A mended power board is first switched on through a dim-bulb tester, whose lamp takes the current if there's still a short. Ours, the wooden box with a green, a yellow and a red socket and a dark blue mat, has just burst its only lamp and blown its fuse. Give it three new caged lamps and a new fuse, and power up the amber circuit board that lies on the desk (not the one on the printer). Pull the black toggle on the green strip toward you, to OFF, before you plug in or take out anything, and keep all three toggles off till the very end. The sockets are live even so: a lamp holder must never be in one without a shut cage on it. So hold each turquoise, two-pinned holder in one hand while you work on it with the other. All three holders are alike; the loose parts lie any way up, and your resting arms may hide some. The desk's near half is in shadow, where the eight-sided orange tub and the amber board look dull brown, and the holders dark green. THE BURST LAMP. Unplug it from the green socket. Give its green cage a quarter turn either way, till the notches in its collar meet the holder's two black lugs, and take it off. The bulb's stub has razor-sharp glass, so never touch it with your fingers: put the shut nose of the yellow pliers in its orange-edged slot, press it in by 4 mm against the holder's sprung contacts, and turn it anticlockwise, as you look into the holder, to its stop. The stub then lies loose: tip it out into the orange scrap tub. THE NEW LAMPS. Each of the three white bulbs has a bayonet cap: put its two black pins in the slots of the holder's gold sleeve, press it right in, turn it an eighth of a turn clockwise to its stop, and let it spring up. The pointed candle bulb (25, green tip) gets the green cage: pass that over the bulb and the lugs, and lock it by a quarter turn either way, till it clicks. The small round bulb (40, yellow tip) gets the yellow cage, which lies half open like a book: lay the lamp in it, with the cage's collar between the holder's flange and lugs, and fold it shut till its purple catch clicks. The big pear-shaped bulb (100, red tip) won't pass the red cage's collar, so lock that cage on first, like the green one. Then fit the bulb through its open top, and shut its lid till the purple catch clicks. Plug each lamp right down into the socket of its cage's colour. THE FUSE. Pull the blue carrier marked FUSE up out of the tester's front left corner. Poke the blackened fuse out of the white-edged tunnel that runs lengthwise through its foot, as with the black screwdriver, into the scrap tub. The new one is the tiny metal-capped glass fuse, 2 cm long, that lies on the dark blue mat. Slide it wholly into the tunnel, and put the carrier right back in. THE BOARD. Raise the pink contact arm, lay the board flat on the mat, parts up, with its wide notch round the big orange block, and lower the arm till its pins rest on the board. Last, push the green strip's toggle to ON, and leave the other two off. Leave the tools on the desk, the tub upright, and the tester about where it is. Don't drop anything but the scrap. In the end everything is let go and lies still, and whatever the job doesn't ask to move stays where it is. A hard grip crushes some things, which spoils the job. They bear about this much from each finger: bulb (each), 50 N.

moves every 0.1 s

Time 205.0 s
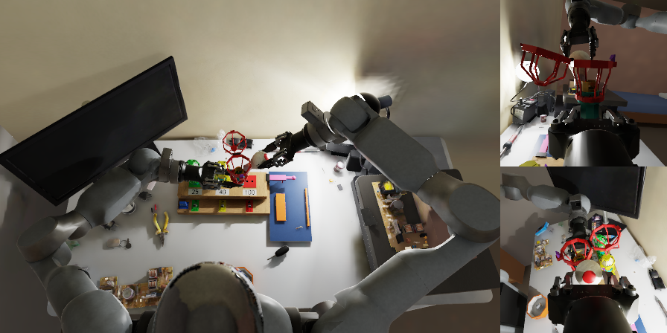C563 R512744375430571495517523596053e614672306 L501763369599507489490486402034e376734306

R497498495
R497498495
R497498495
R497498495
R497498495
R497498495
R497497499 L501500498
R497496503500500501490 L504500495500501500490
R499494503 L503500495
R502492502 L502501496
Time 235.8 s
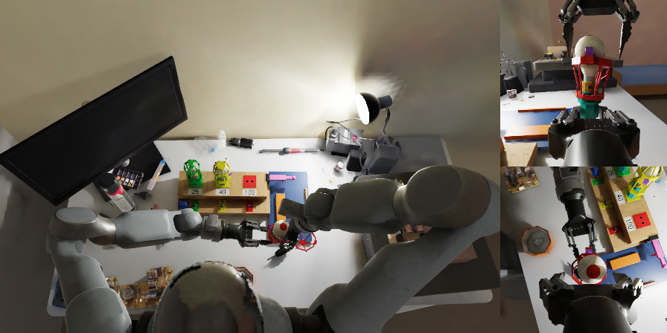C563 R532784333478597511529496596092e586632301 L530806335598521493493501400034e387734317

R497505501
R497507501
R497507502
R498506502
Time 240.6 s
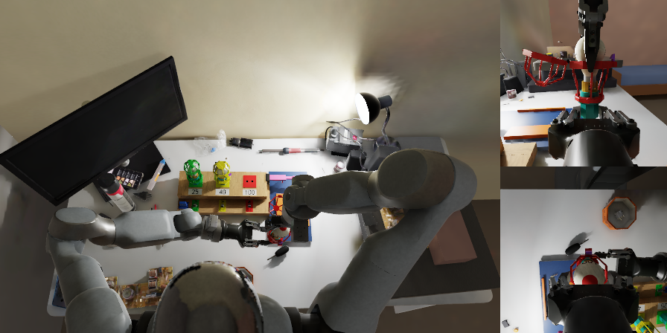C563 R529788335487599503401487501070e577635311 L530805335598521493493501400034e387734317

R500495502 L499502501
R500497502 L498504502
L498505501
L498504500
L498504500
L498503501
L498503501
L498503500
L498503500
L498504500
R499502501 L498504500
R498505500 L498504500
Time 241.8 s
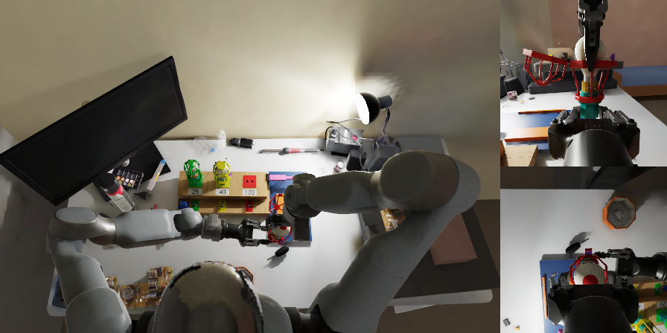C563 R530788335486599503401486502070e578634310 L530805336598520493493501400034e387734317

R498505500 L498504499
R499503499500500500524 L499502499
R500501500500500500524
R500501500500500500522
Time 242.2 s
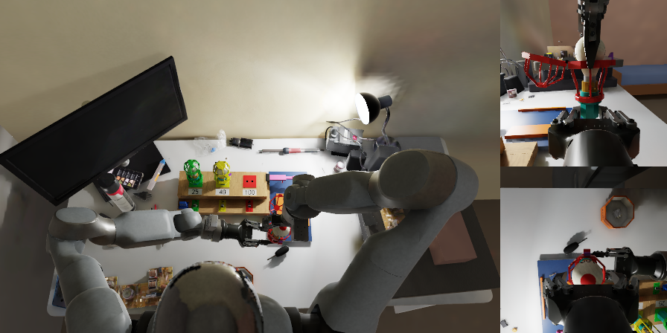C563 R529788335485599504401485502085e577635311 L530806335597521493493501400034e387734317

R502501499500500499508
R502501499
R502501499
R502501499
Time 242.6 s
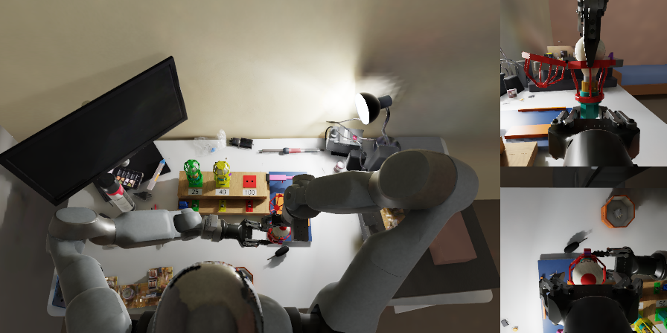C563 R529788335486599504401486502092e577635311 L530806335598521493493501400034e387734317

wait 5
R501498513494499500500
R501496526488498499500
R500493544488499499500
R499492545488499500500e495521522
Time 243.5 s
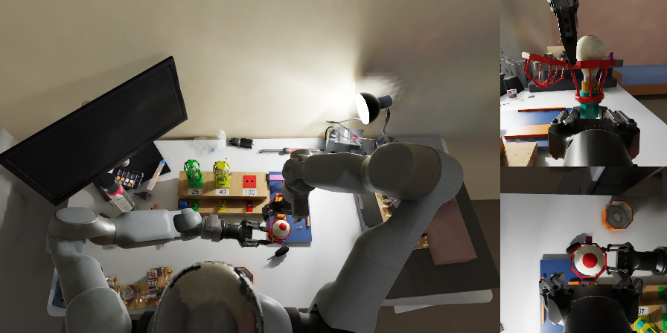C563 R530787341487598488401487501092e574637315 L530806335598521493493501400034e387734317

R499493544488499500500e497526524
R498494543488499501500
R498496529494500500494
R496496515496502504494e569576501
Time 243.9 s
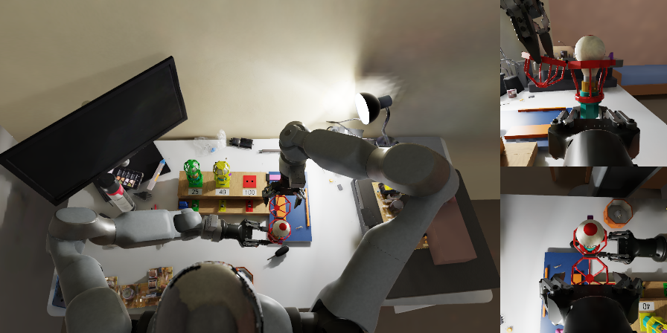C563 R531786353490596473400490500090e588659323 L530806335598521493493501400034e387734317

R496496511499502504488e534539497
R494497504500501503488
R497497501501500501488
R499498501500500501488
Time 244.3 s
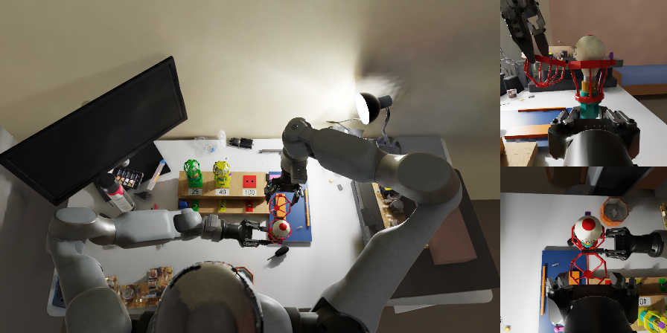C563 R530785355488595473401488502076e596668323 L530806335598521493493501400034e387734317

R499498501500500501488
R498499501500500501488e497495500
R500499501500500500488e496492500
R500499501500500500494
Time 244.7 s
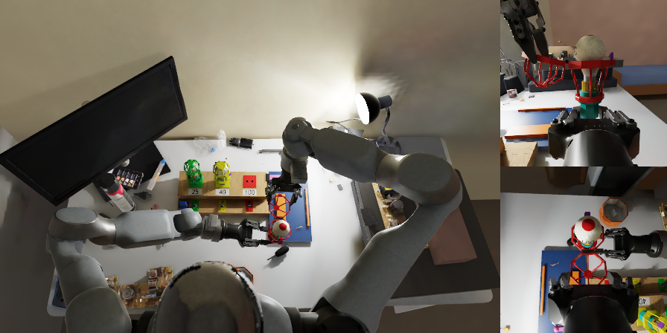C563 R530785355487595472401487502069e596668322 L530806335598521493493501400034e387734317

R500500501500500500494e498496500
R501492498503500500494e504491493
R502483494505501500504
R503480489505501500500
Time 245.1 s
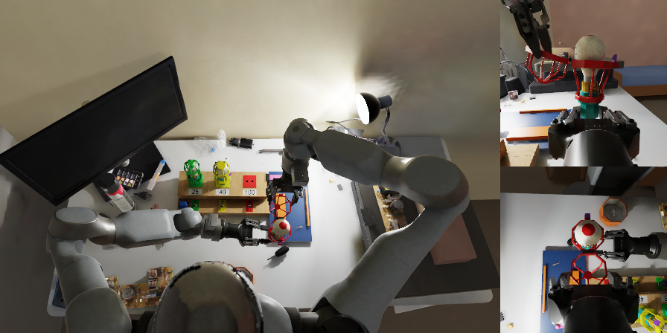C563 R531781354487596477401487502070e599666319 L530805336598520493493501400034e387734317

R502481487505500500500 L499503498
R501485482505500501500 L499503498
R501488479505500501500e522500478 L499503499
R500493476505500500500e521504480 L499503500
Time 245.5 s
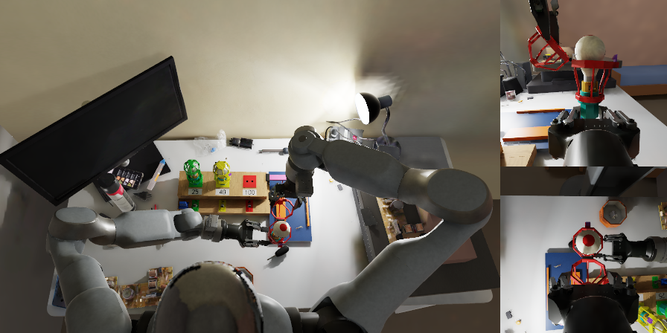C563 R532776348487598485401487503070e606664311 L530805335598521492492501400034e387734317

R498496474505500500500 L499502502
R498501472504499501500 L499500503
R498505472504499501500 L500499505
R498510474503499500500 L500497505
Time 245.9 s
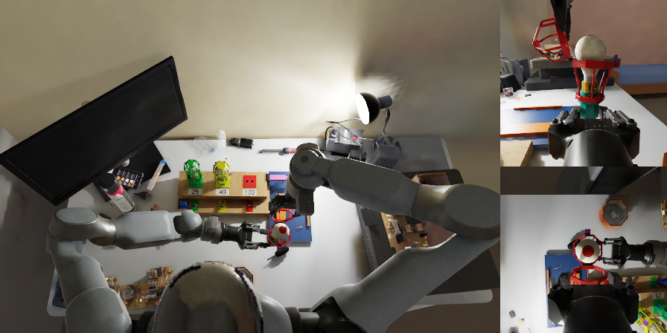C563 R531776343487599493401487503070e611665305 L530807333597522492491500400034e387734317

R498512475502499500500 L501495507
R498512479 L502493506
R500510482 L503492505
R500509488500500500500 L503494503
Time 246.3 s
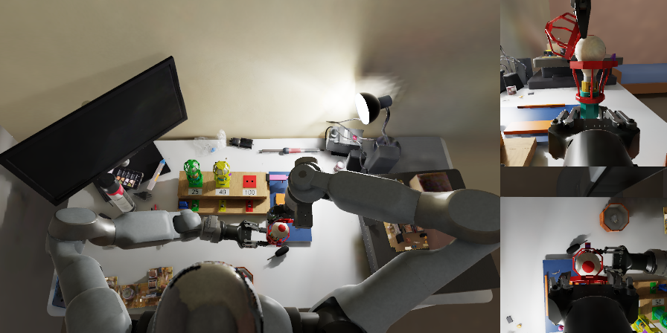C563 R530779337486599497401486502070e613667304 L529808335597522493493500400034e387734316

R500509491 L503494501
R500509490500500499500 L502496498
R500509493 L502498496
R500508494501500500500 L502499495
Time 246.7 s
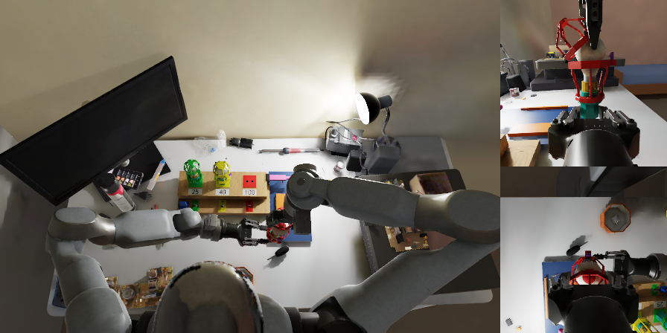C563 R530781334487599498401487502070e614668304 L529806337597522494494501400034e387734317

R500508495 L501500495
R501507495 L501500495
R501505497 L501500496
R501503499 L501500496
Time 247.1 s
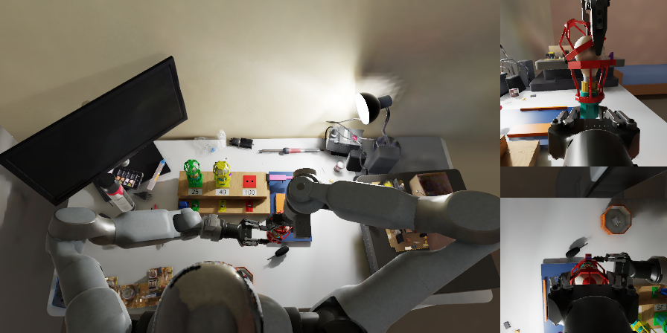C563 R530783333486599498401486501069e614669304 L530806336598521494494501400034e387734317

L501500497
L501500497
L501500497
L501500497
L501500498
L500501498
R501501501501501499520 L500501498
R501501501501501499520 L501500498
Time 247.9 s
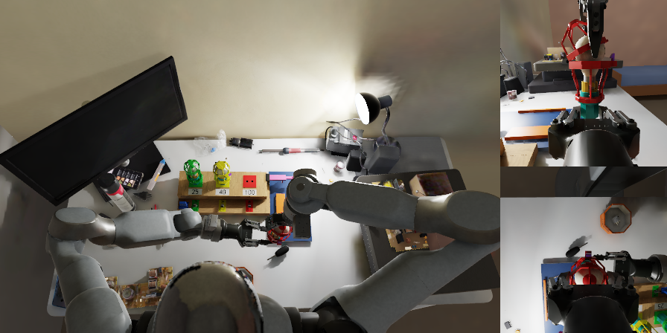C563 R530783333486599499401486502072e614669304 L530805335598520493493501400034e387734317

R501501500500500500516 L499503500
R501501499500499500506 L495507506
L496506506
L497504504
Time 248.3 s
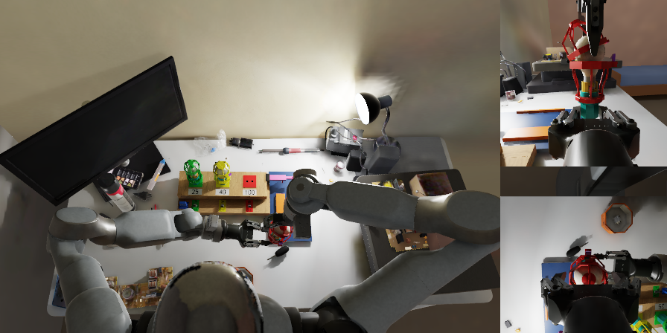C563 R530783333487599499401487501088e614669304 L531805335598521493492501400034e388734317

L498502502
L498502501
R499505505
R498510510501501500500
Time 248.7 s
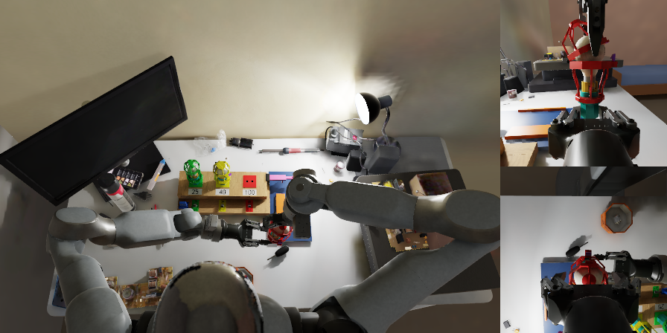C563 R530785334486599500401486501088e613669305 L530806335598521493493501400034e387734317

R498512514
R498512514501501500500
R498513512
R498513507501501501500
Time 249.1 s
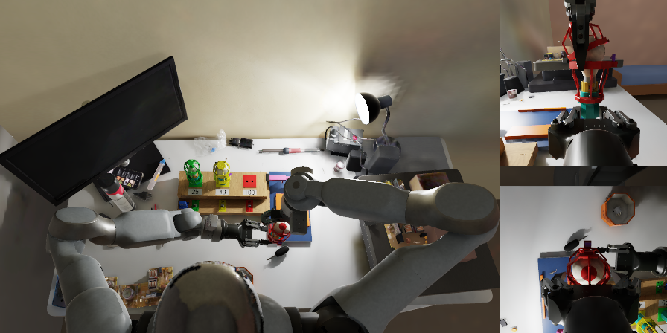C563 R529789339486599501401486502088e611671308 L530806335598521493493501400034e387734317

R499510499
R500508494
R500508491 L502497499
R499509491 L502497500
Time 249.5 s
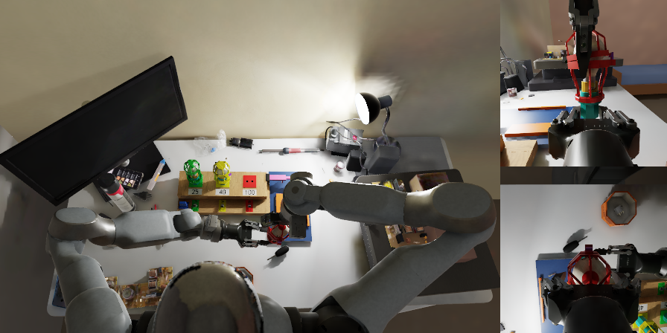C563 R528793337486599502401486503089e611673309 L530807335597521493493501400034e387734317

R499506494 L502498500
R499505495 L502498500
R499505496 L501498500
R499507495 L501497500
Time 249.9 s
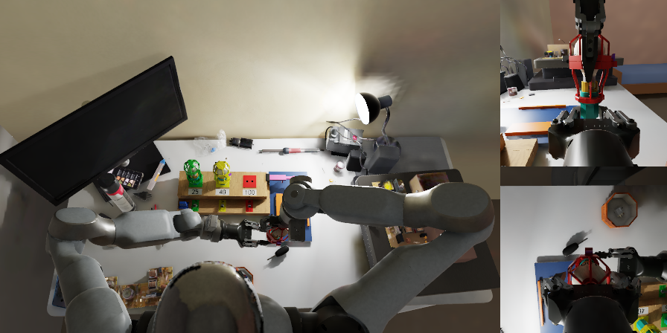C563 R528794336486599502401486503089e611674310 L529807335597522493493501400034e387734317

R500506495 L502497499
R499506495 L502495500
R499507496 L503495500
R499509496 L503494501
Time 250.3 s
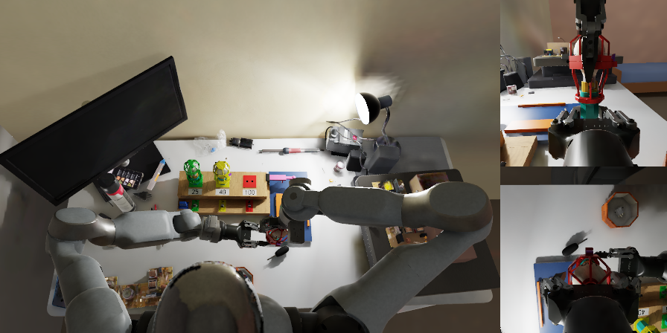C563 R528796336486599503401486503089e611674310 L529809335597523493493500400034e387734316

R500507495 L503493501
R500506495 L504492501
R501505496 L504491501
R501504496 L504491501
R501504496 L505490502
R501504496 L505490502
R501504496 L505491502
R501504496 L504491501
R501504496 L504491501
R503491497 L504492501
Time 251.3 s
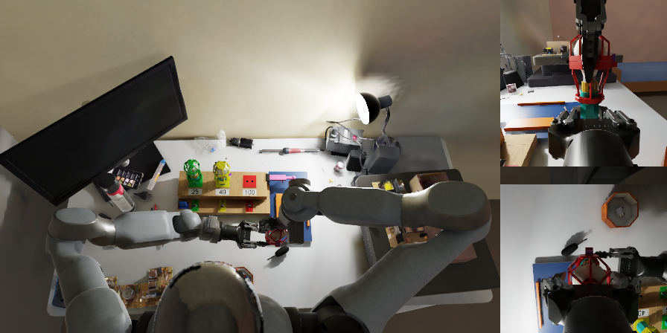C563 R527796335485599502401485503089e611674310 L529809335597523493493500400034e387734316

R505479498 L504492501
R505471501 L502496502
R505470502 L497505502
R504466503 L492510504505500503490
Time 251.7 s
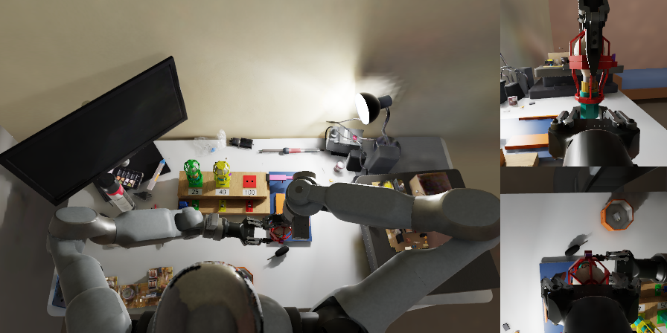C563 R530785334486599500401486503089e614670304 L532802336598518493492503400034e387734317

R504462504 L490510505511501502490
R503469504 L491506507510500500490
R502470503501500500505 L491505507509500500490e494506491
R502466502499500499505 L490505509510500500490e493507489
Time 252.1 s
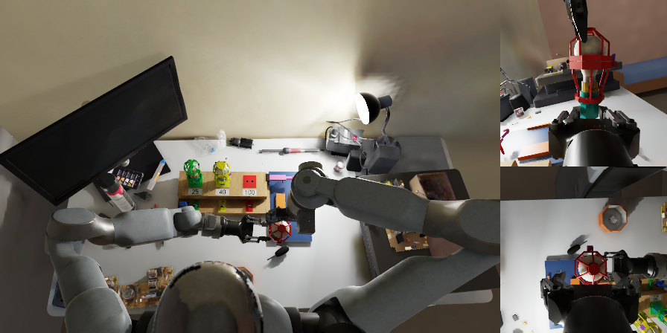C563 R531775334486599500401486504089e616666299 L531800337598516494491517402034e387734316

R501467505 L490505509509499500490
R498469508498502499500 L492509505504499501490
R496470507495503499500 L493512502
R496472511496502499500 L494513501
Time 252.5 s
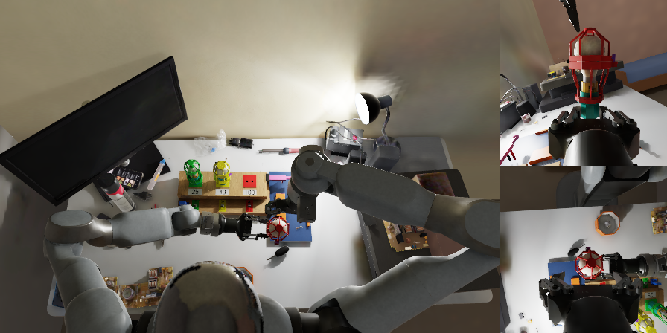C563 R530761335487599493401488507093e614660297 L530799340599514495492525404034e385735314

R496477509497502499500 L495512500e497506493
R498487506 L495511499e497507492
R499500504 L494512500499499503490
R499508501 L495509500
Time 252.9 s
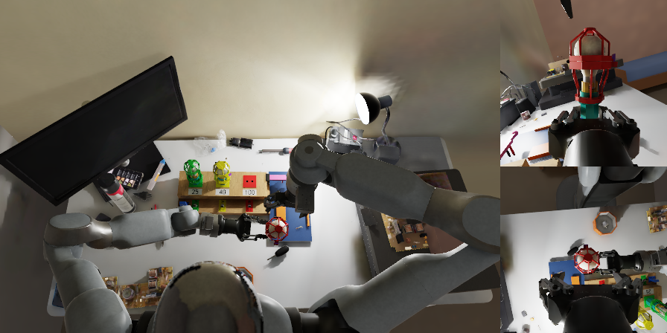C563 R530758337488599492401488509093e612657298 L529801340599516495492525403034e385736313

R498510500 L498505500
R498509499 L498503501
R499508499 L499502500
R499507498 Le498507493
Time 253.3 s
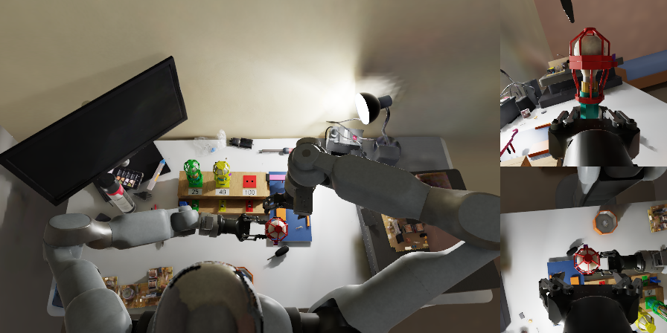C563 R529761337488599492401488509093e611658300 L529802340598517496491525403034e385737313

R499507498 Le498508493
R499506499
R500505499
R500503499
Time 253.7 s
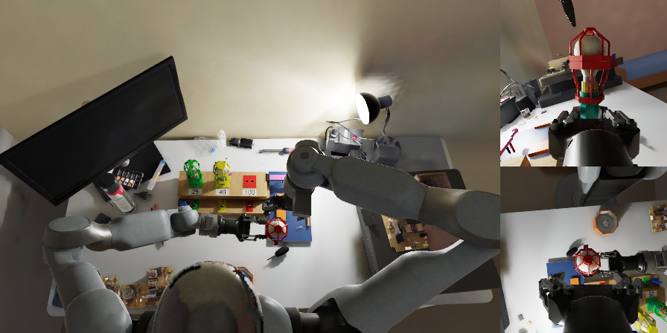C563 R529763336488599492401488509093e611659301 L528802340598517496492524403034e384738311

hold
hold
hold
hold
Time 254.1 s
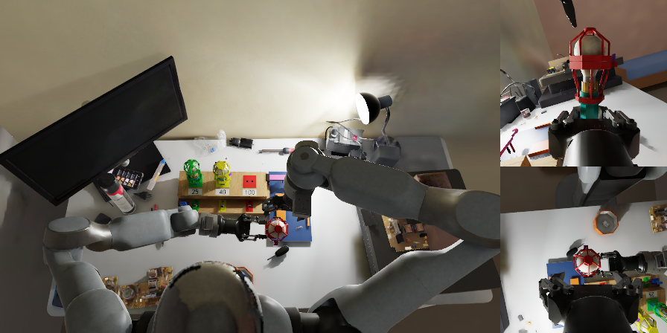C563 R529763336488599492401489509093e610659302 L529802340598517496492524403034e384738311

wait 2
R498514499500498497500
R496528498499495495500
R496531494498496496500
R498527496
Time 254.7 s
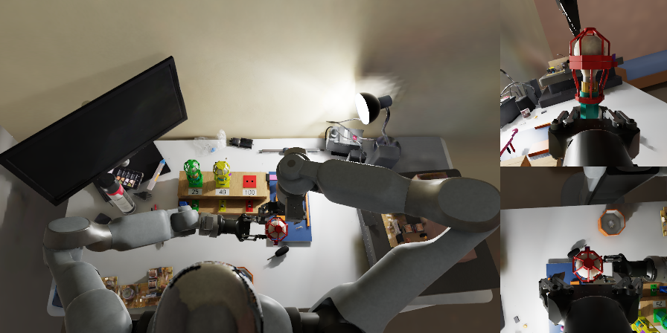C563 R527773335493599491400493505093e606660308 L528802340598517496492524403034e384738311

R499515498
R499513497
R499513499
R500514497
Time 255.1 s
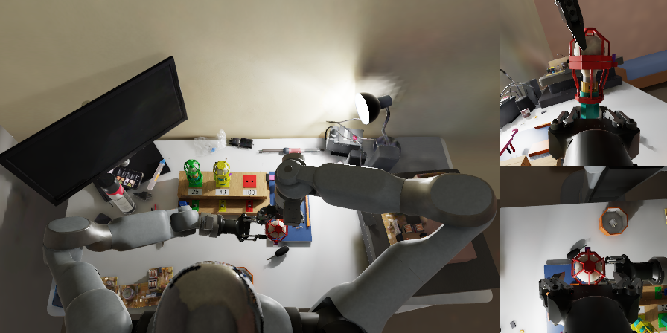C563 R527779335493599491400493505093e605663311 L528802340598517496492524403034e384738311

R500508498
R499507499
R499507500
R500507499
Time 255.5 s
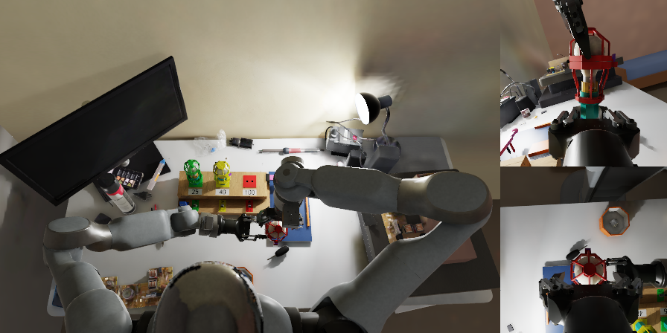C563 R527782334493599491400493505093e605664312 L528802340598517496492524403034e384738311

R500506499
R500507500
R500507500
R500506499
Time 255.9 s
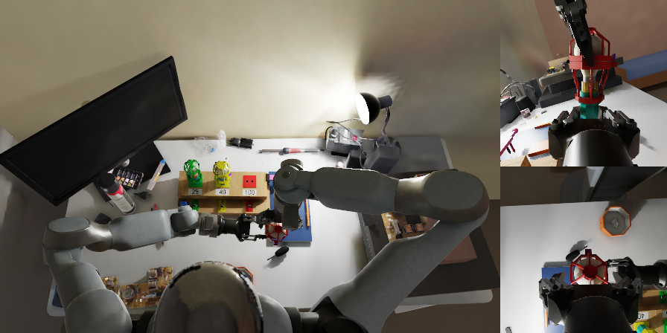C563 R527784334493599491400493505093e605665313 L528802340598517496492524403034e384738311

R500503500500499500460
R500501501500499500460
R500500501500500500460
R500500501500500500460
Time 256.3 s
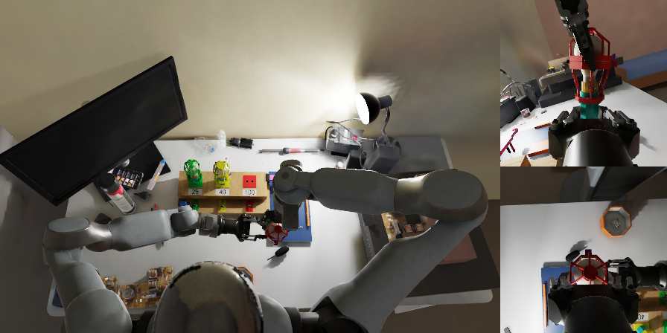C563 R527785334493599491400493504070e604665314 L528802340598517496492524403034e384738311

R500500501500500500460
R500500501500500500460
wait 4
L500500500500500500521
L500500500500500500521
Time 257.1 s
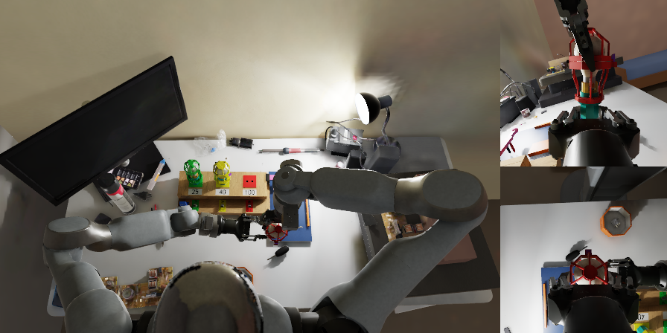C563 R527785334493599490400493504070e604665314 L528802340598517496492524403041e384738311

L500500500500500500518
L500501500500500500506
hold
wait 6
R496494510499508501490 L485498500
